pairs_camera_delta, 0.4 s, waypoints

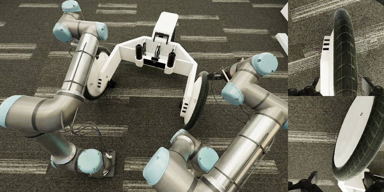R 392 -94 804, -4 4 100, -100 2 -4, 88. L -331 -249 944, 1 51 86, -95 -27 17, 80. Camera 1076, 1 -50 -86

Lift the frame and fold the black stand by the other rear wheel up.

R: position x=-114 y=+17 z=-45 rotation rx=-1.8 ry=+13.7 rz=+5.7 | L: position x=-1 y=+0 z=+0 rotation rx=+0.0 ry=+0.0 rz=-0.1 grip=-1
